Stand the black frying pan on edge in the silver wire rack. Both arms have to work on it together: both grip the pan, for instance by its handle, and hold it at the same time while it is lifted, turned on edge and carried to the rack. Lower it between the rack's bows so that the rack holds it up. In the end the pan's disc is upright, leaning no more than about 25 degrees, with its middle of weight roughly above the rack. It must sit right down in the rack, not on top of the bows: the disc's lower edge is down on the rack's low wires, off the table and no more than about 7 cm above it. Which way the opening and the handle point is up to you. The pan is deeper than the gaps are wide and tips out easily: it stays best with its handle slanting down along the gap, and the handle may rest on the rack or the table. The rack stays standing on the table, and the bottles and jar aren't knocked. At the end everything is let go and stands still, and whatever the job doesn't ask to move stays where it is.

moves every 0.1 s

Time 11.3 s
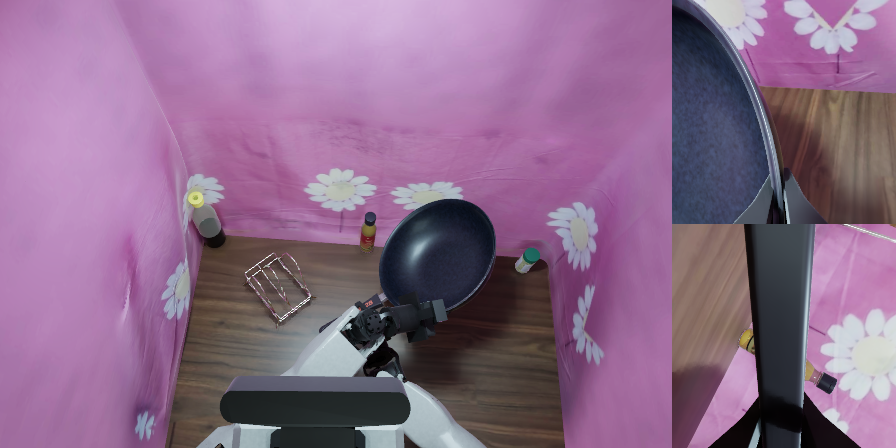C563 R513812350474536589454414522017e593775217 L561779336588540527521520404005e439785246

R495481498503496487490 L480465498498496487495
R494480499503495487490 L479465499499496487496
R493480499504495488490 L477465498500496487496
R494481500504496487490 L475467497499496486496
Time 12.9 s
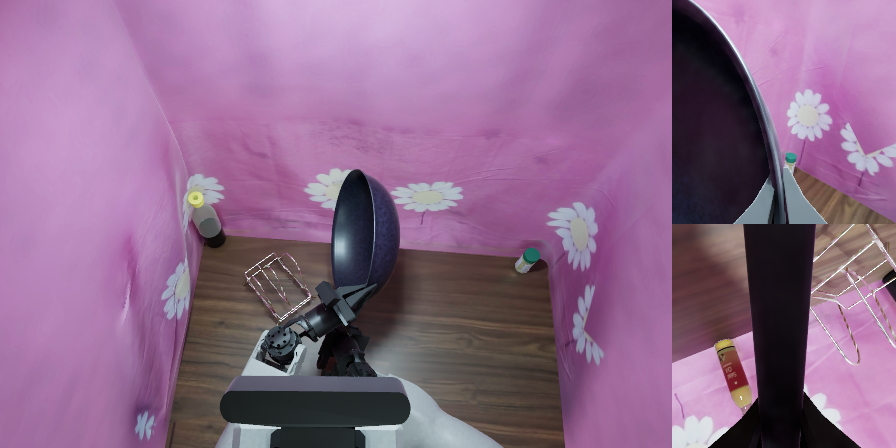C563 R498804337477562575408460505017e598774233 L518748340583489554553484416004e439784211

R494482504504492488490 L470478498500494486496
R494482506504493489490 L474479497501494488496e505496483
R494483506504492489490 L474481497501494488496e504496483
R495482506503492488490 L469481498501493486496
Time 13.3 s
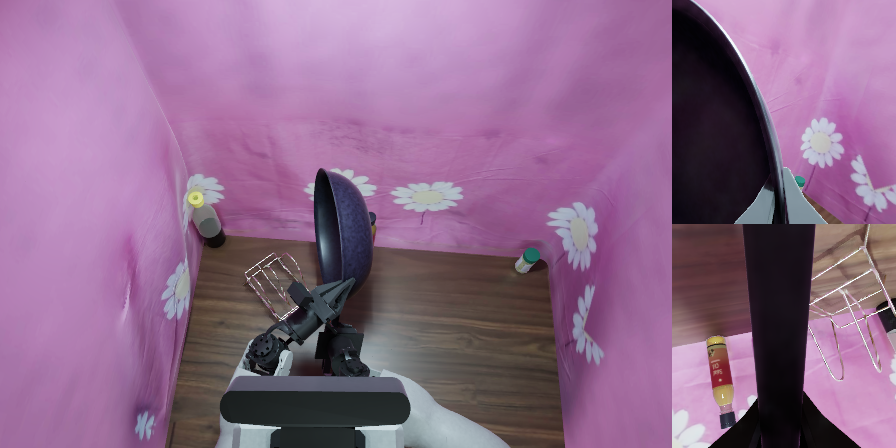C563 R495802335479568570403476494017e598773238 L506744342574478564558473424004e442783205

R496483506504493490490 L475482496502495488496
R496483506503493490490 L475483496501494488496
R497483506503492488490 L470484497501492486496e503495484
R496483508504493491490 L476483496502494489496e495497489
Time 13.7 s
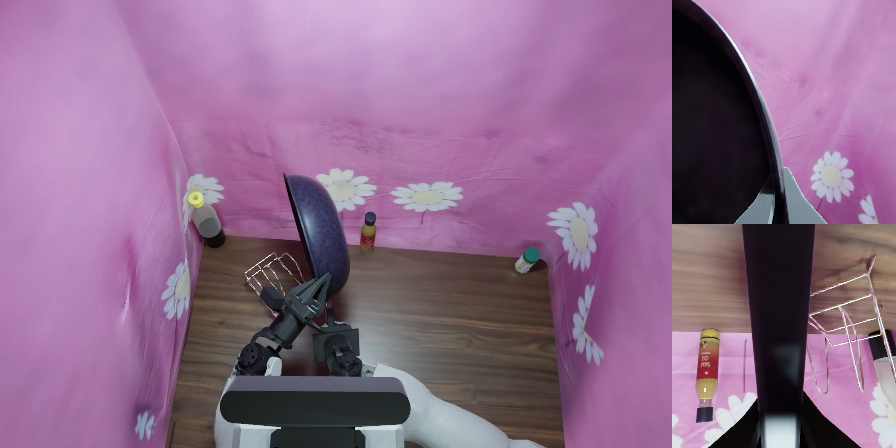C563 R494800334482573566402491482017e597773244 L494741343560469573562460432004e446780198

R495483507503493491490 L475484495502494489496
R496482506502492488490 L469485496501492487496
R496483509504493491490 L477485495502494490496e500496489
R496483508504493491490 L478486494502493489496e496496488
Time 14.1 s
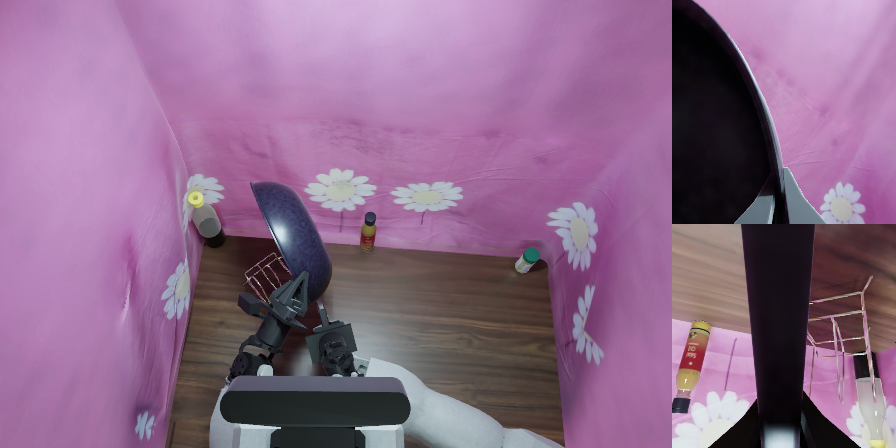C563 R493798333485577561404504471017e596772250 L483740344547464581563449441004e448778193

R498483507503493489490 L475488493502494488496
R496484508503494491490e503490533 L479487493503495490496
R496485508503495493490e507486537 L483488493503495492496
R499484511504494493490e508484537 L484490493503495492496e491497492
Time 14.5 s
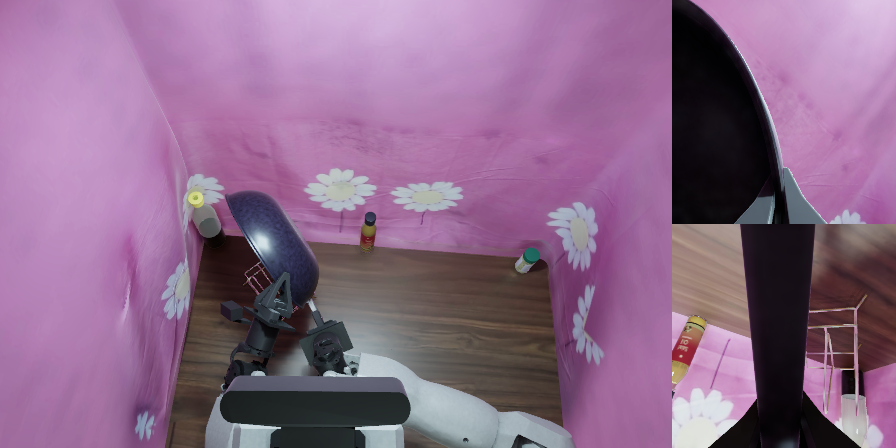C563 R491796331489581557409515462017e595770258 L473740343533462586561439449004e447777189

R500483512505494493490 L487489493503496492496e485498494
R499485510504496495490 L490489493503498494496
R500488509504498496490e504487526 L493489493503499496496
R500488510504499496490e507482532 L495489493504498496496e493499496
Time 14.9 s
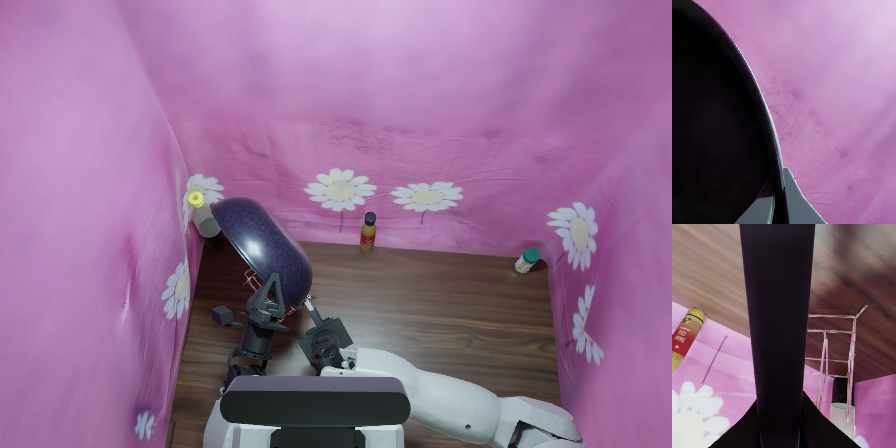C563 R491794331491583555413521455017e597767266 L468741343525461589559433454004e444776187

R501487512505498497490e507481532 L495488494504498496496e488499498
R499487512505498498490 L497488494504499497496
R500488512505499498490 L497488494505500497496
R501488512505499497490e503483526 L496489494504499497496
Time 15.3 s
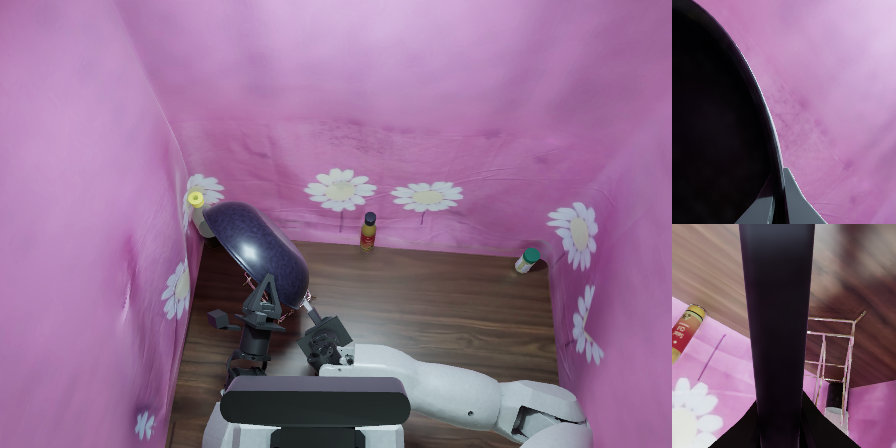C563 R491794331493584554415524452017e599762274 L465741343520461590557430457004e442776186

R500490511505500498490e505479530 L498488494505500498496e493499499
R501489513505500499490e505483524 L500488494505500499496e491500500
R500488513506500500490 L503486495505501500496
R501489513506502501490 L505487495505502501496
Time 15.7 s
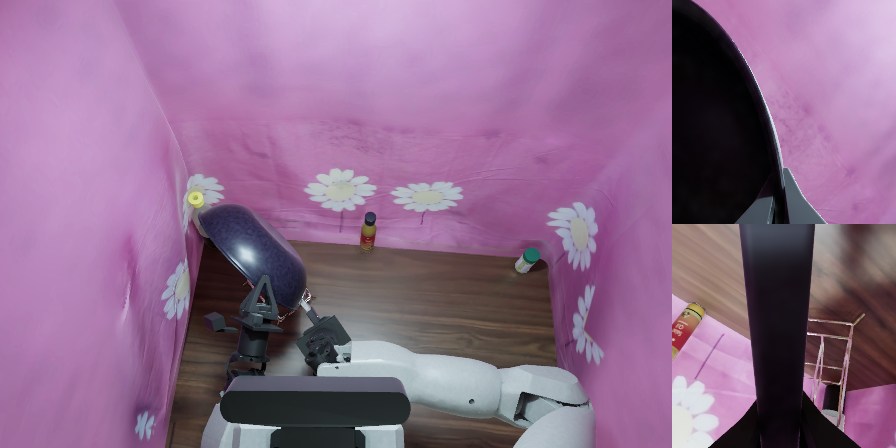C563 R490793331493584554417525451017e600758280 L464741342517461590557429458004e440776186

R501490511506501501490 L505488495505502501496
R502492510505501500490 L505489496504502500496
R502494508503501500490 L505492497503502500496
R500496505 L504496497
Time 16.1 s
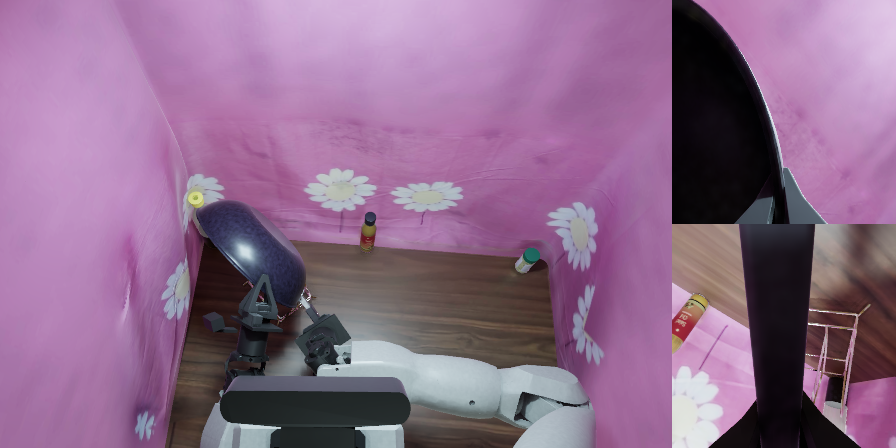C563 R490791332493582557417526451017e600758280 L464739342518458589557431456004e440776186

R501498504 L504498498
R501498503 L504498498
R501498503 L504498498
R501498503 L504498498
R501498503 L504498498
R501498503 L504498498
R501498503 L504498498
R501498503 L504498498
R501498503 L504498498
R500498503 L504498498
R502502506504502499490 L504502496504503499496
R504505508507503498490 L504506493507504498496
R504513506506503498490e501494507 L502514493506503498496
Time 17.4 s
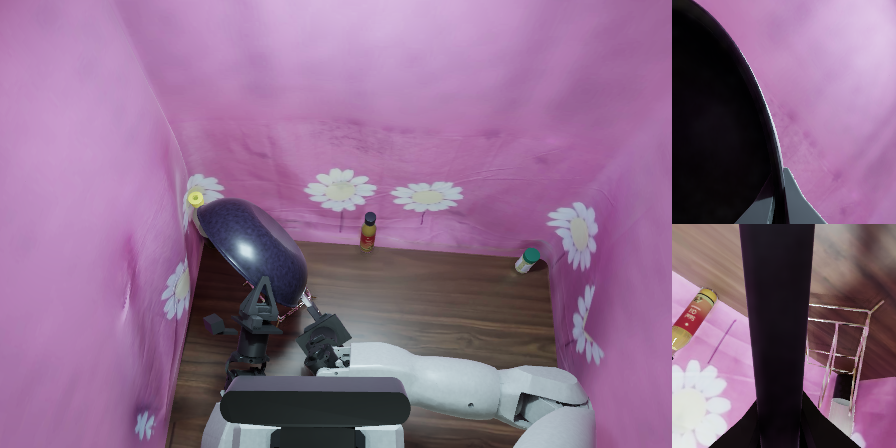C563 R491792334495579562416530455017e600758280 L464740341519452586555433450004e440776186

R502519503504502498490e501494509 L500519494504502498496
R499521502 L498522494
R497521501 L497522494e492498496
R496523498 L497523494e492497495
